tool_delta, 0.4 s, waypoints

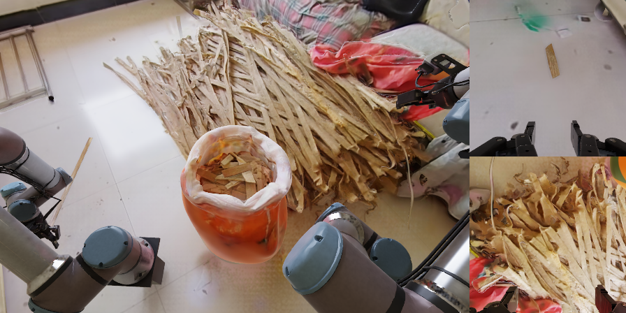R 516 521 506, 2 86 51, -100 1 1, 88. L -775 1168 255, 16 85 -51, -94 -2 -33, 44. Camera 1265, 2 85 53, 100 -2 0

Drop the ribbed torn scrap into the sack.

L594513627515506482499
